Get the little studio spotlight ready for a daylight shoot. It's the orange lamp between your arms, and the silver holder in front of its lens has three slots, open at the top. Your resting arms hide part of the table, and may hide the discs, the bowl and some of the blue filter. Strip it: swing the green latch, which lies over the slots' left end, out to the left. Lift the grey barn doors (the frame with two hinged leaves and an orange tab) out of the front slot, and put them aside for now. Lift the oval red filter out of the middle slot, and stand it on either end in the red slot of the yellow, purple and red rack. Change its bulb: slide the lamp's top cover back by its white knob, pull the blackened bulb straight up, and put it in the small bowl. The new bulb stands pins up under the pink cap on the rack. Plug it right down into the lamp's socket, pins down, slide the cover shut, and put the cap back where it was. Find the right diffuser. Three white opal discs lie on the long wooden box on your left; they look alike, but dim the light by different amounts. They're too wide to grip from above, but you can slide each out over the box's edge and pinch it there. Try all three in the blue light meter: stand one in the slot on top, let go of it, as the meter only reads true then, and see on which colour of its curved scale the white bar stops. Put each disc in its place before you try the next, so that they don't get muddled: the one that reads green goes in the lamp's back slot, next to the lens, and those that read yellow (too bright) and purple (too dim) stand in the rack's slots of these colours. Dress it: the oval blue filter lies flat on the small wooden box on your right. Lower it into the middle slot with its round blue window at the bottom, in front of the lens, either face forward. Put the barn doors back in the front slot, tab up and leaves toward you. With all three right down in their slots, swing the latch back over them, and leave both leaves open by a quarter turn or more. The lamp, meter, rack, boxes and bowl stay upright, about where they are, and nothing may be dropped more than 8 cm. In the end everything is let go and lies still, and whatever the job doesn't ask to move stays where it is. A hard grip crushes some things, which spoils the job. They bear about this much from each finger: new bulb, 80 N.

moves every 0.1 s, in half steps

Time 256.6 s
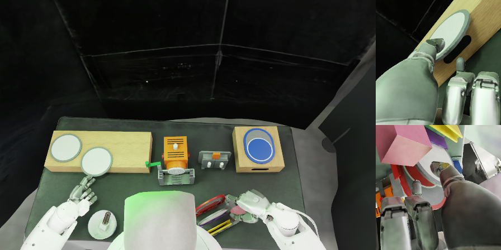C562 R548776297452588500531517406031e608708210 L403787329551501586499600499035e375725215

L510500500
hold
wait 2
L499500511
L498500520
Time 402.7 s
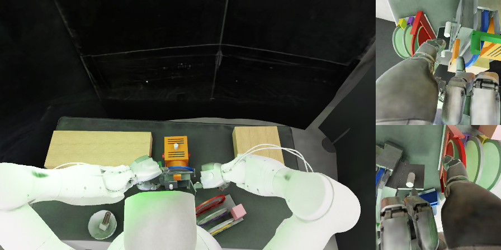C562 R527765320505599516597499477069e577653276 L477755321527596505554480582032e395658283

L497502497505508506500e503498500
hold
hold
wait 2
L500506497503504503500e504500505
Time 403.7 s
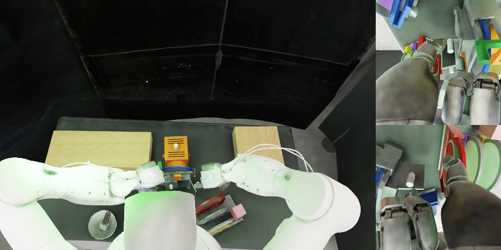C562 R527765320505599516597499477069e577653276 L476762318511598516574481565032e401657286

L495532491522530524500e531500519
L498518494514518514500e520500512
L500508497505506506500e508500504
hold
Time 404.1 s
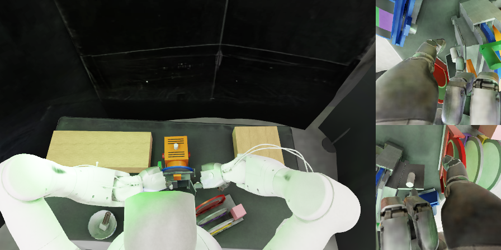C562 R527765320505599516597499477069e577653276 L476765317504597524582483555032e404657289

hold
hold
hold
L500502500500500500521
L500504500500500500521
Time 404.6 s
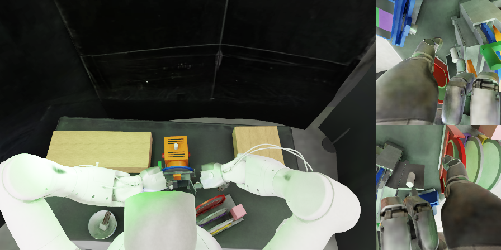C562 R527765320505599516597499477069e577653276 L476765317504597524582484555046e404658289

L499504498500500500531
L499504498500500500523
L502504499500500500532
L502504499500500500523
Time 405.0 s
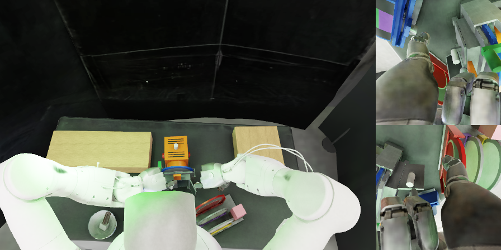C562 R527765320505599516597499477069e577653276 L476766317504597524582484555087e405659289

L500514500500500500511e492518506
L500526500e493528511
L499530498
L499520498
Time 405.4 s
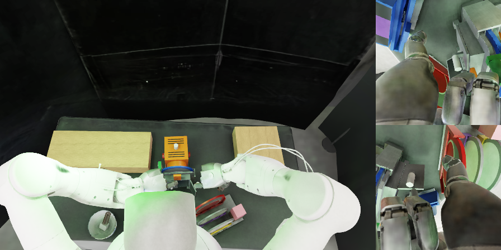C562 R527765320505599516597499477069e577653276 L476771317504597524582484555092e404663291

L500514500
L500514500
L497508500
L493502501e479512494
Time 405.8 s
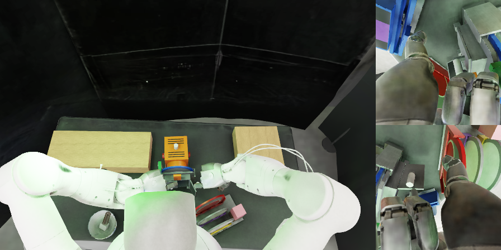C562 R527765320505599516597499477069e577653276 L475773317504597524582484555092e404664292

L488500502e475512492
L488502502
L491500492
L489500483
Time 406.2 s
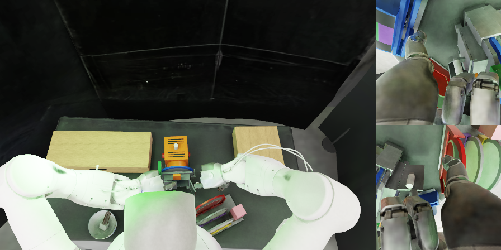C562 R527765320505599516597499477069e577653276 L474773317504597524582483554092e401665291

L488500482
L487500484e476508489
L484500487e470510486
L483502485
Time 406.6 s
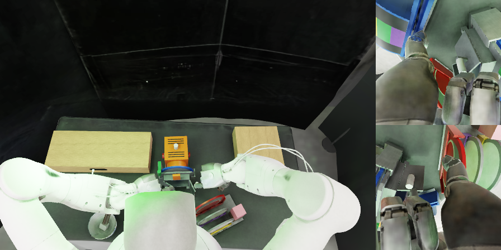C562 R527765320505599516597499477069e577653276 L471773313504597524582483555092e397666289

L481502490
L480500491
L481500492
L479500494e468510480
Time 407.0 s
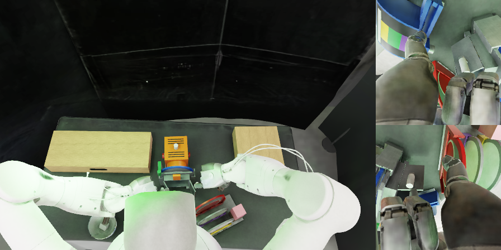C562 R527765320505599516597499477069e577653276 L467773311504597524582484555092e393666286

L479498496e465512477
L479500499
L478500502
L480500504
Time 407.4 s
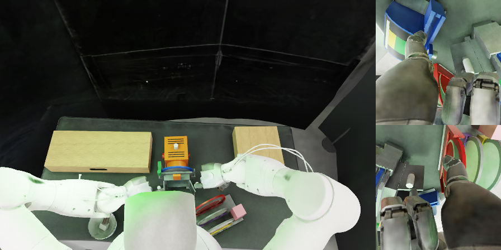C562 R527765320505599516597499477069e577653276 L462773311504597524582484555092e388667282

L488500502
L490500503
L488500507
L488498507e486506489
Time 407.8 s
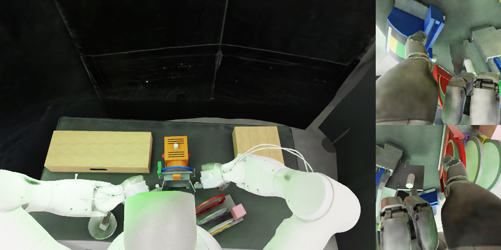C562 R527765320505599516597499477069e577653276 L460773312504597524582484555092e387667280

L493486503e483498483
L495476504
L495472504
L495472504
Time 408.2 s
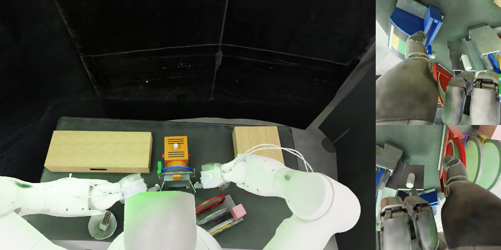C562 R527765320505599516597499477069e577653276 L459769312504597524582484555092e384665277

L497478503
L498490501
hold
hold
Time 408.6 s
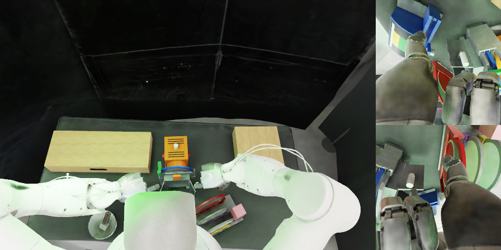C562 R527765320505599516597499477069e577653276 L458766313504597524582483555092e383663274

hold
L491496502e497496493
L471486503e491482476
L451474503e486468457
L446466503e483466444
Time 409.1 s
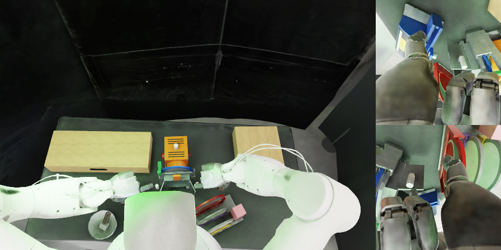C562 R527765320505599516597499477069e577653276 L451763313503597523582484555092e381659269

L454466501e483472447
L472476500e489484465
L490488500e496494485
hold
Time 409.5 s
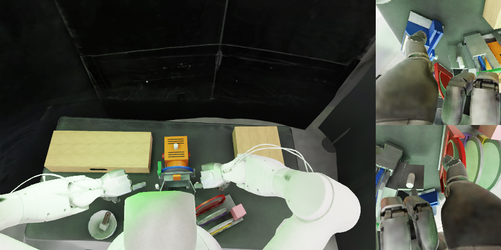C562 R527765320505599516597499477069e577653276 L446759313504597524582484555092e379656262

hold
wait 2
R527484501e509490482
R575454501e525472451
R581448501e527470445
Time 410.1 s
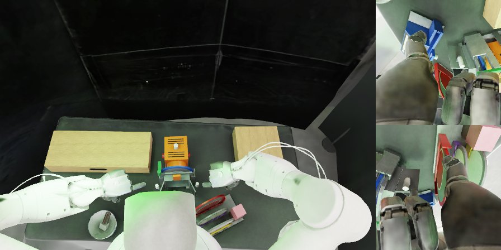C562 R537760320505599516597499477069e580650271 L446759313504597524582484555092e379656262

R540474501e513486471
R507494499
hold
hold
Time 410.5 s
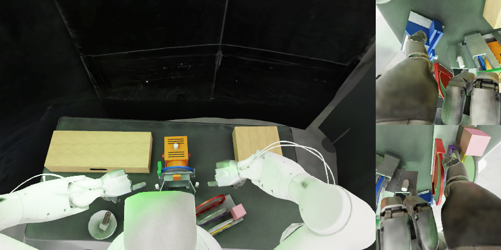C562 R540758320505599516597499477069e581649268 L446759313504597524582484555092e379656262

hold
hold
hold
hold
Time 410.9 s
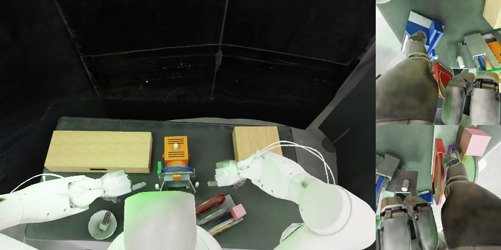C562 R540758320505599516597499477069e581649268 L446759313504597524582484555092e379656262

hold
hold
hold
hold
